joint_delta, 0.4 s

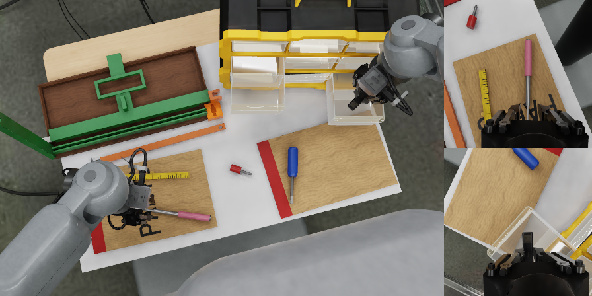R joints 27 20 -99 95 -6 -1 -49, 377 -394 121, 1 1 -100, 87 50 2, 17. L joints 47 -46 25 -105 37 23 71, 258 132 64, -8 -20 -98, -93 38 0, 31. Camera 120 1 1197, 20 -5 -98, -25 -97 0

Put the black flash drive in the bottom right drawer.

R466543473459515497551483 L499500502500499500499499
